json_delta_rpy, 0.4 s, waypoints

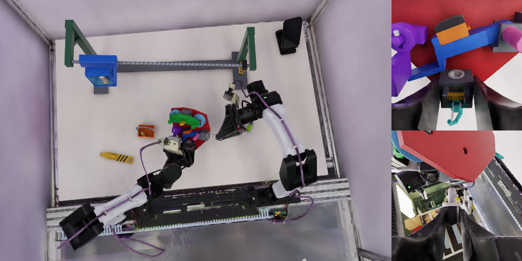R 234 -94 229, -20 92 -33, -7 -35 -93, 20. L 224 21 144, 81 -47 -34, -35 -86 36, 38. Camera 40 21 1391, 19 -3 -98, -10 -99 1

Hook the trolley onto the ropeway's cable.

{"right": {"position": {"x": 0.2, "y": -1.5, "z": -3.4}, "rotation": {"roll": -0.4, "pitch": -0.2, "yaw": 0.1}, "grip": 0.00}, "left": {"rotation": {"roll": -0.1, "pitch": 0.0, "yaw": 0.0}, "grip": 0.00}}
